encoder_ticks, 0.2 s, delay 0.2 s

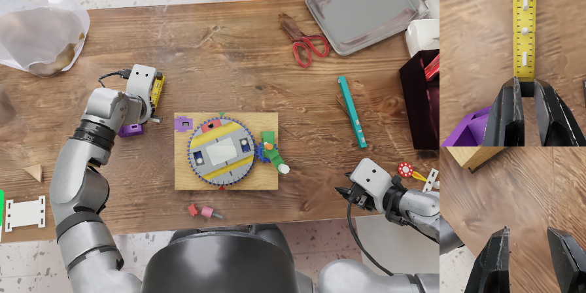R joints -62 -109 117 -14 59 -23 21, 175 -255 93, 40 44 -80, 76 -65 3, 31. L joints -72 42 -54 40 -74 64 11, 381 163 46, 36 -7 -93, -26 -96 -3, 12. Camera 106 9 737, 24 -1 -97, -5 -100 0
1344,808,3375,1890,2722,1786,2283,31,1225,2522,1431,2502,1201,2781,2168,12

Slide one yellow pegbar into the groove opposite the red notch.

1344,808,3375,1890,2722,1786,2283,32,1332,2778,1540,2027,1038,2872,2271,0
